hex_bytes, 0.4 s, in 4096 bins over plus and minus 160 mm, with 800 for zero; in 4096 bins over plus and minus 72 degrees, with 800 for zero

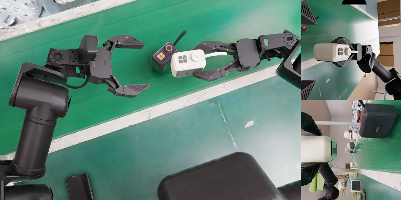R 125 783 295, -99 9 -14, 15 5 -99, 54. L 2 749 276, 92 36 15, 14 4 -99, 108. Camera 973, 0 97 23, 100 0 0

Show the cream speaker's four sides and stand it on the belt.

8058037FF800800800E1980480083F80080080000F
